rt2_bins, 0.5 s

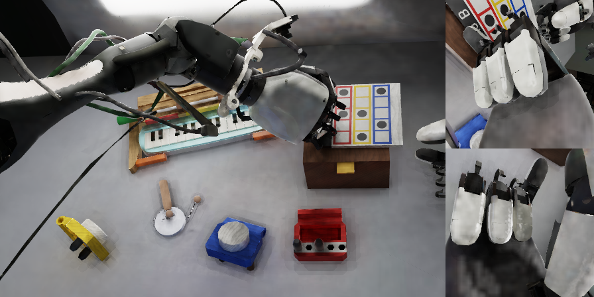R 487 -259 76, 67 74 0, 0 0 100, 24, tips 39 99 68, 42 49 74, 22 76 5, 36 77 -8, 48 76 -26. L 549 -87 93, 33 7 -94, -38 -90 -20, 33, tips 37 -96 65, 37 -36 68, 23 -70 6, 37 -68 -8, 51 -65 -21. Camera 6 -211 719, 56 29 -77, 20 -96 -22

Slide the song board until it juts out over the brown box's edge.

0 128 128 128 128 128 128 171 128 128 128 128 128 128 128 128 128 128 128 128 128 128 128 130 118 129 128 129 128 150 128 128 128 128 128 128 128 128 128 128 128 128 128 128 128
